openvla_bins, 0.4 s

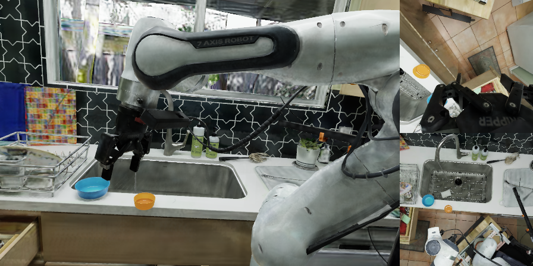R -184 98 561, -27 95 19, -41 6 -91, 88. Camera 473, 10 -97 -24

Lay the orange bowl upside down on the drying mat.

136 148 152 140 168 116 254
